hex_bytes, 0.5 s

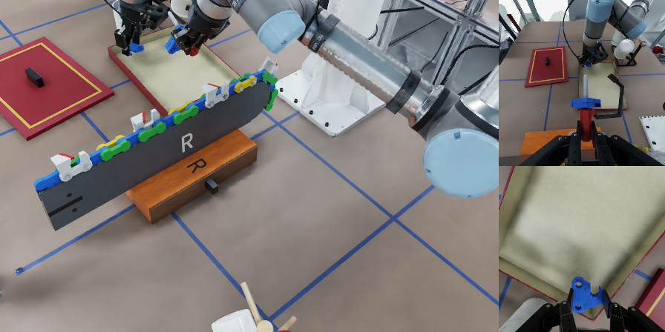R -294 854 1201, -16 99 7, -39 0 -92, 53. L -86 624 891, -31 87 40, 79 0 61, 20. Camera 904, 5 75 66, 100 -7 0

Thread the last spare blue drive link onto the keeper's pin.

94295D4EC737A9DA1CD99800800800800800800FF2
